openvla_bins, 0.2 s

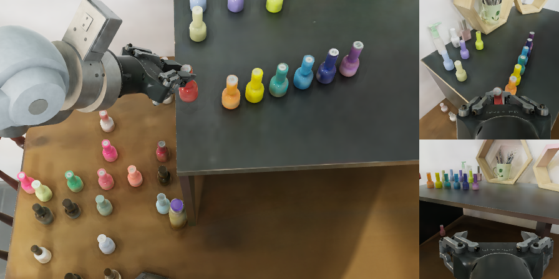R 445 118 714, -40 -64 65, 91 -38 18, 102. L -33 -101 713, 54 -14 83, 68 65 -34, 16. Camera 986, 0 -46 -89

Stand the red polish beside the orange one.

128 128 128 128 128 128 255 140 135 140 128 128 128 0
